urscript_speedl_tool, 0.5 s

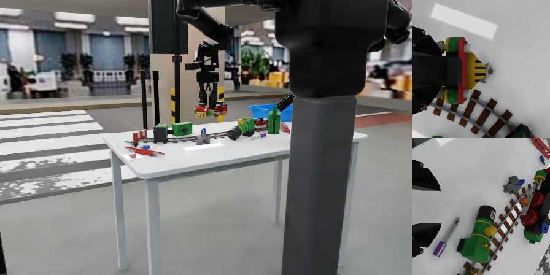R 322 179 1336, -68 72 14, 19 -1 98, 45. L 6 181 1354, 0 100 0, -76 0 65, 36. Camera 344, 0 23 97, 100 0 0

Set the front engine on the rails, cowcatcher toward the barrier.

speedl(in_tool([0.000, 0.000, 0.000, 0.00, 0.00, 0.00]), a=5) # right
rq_move(137) # right
speedl(in_tool([0.015, 0.087, 0.084, 0.01, 0.00, 0.28]), a=5) # left
rq_move(255) # left
